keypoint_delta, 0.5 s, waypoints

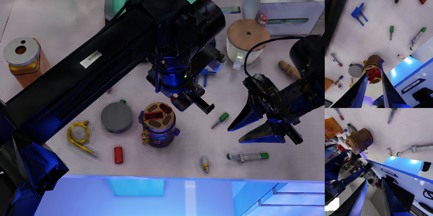R 139 545 242, -73 64 -24, 68 63 -39, 32. L 22 548 317, 7 100 7, 67 0 -74, 26. Camera 682, -1 88 48, 100 1 0

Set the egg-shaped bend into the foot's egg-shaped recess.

R467485449513531535542540614 L488514508483502494486502478
